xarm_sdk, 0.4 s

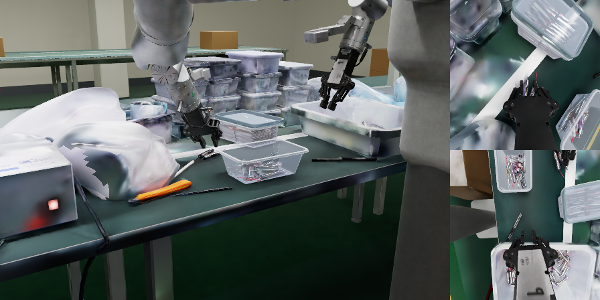R 340 -40 131, 1 42 -91, 100 -4 0, 20. L 503 202 33, 28 -53 -80, -74 -65 17, 26. Camera -383 718 315, 81 -52 -28, -54 -84 0
right.set_servo_cartesian([340.5, -39.5, 131.4, -179.8, -25.1, 87.8])
right.set_gripper_position(241)
left.set_servo_cartesian([502.9, 201.8, 33.4, 167.9, -35.4, -41.8])
left.set_gripper_position(313)

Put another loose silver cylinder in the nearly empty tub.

right.set_servo_cartesian([340.5, -39.6, 131.3, -179.8, -25.0, 87.7])
right.set_gripper_position(243)
left.set_servo_cartesian([507.5, 194.9, 16.8, 167.9, -35.2, -41.7])
left.set_gripper_position(174)
